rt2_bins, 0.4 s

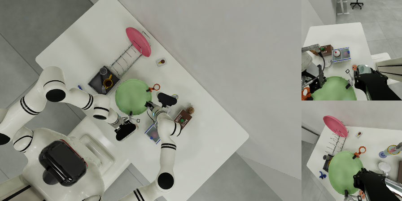R 431 -66 122, 10 42 -90, 36 -86 -36, 4. L 246 -70 158, -8 -36 -93, -99 17 2, 49. Camera 368 -105 1354, 6 4 -100, 68 -73 1

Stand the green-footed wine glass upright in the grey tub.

0 128 128 128 128 128 128 255 119 123 134 128 128 128 117
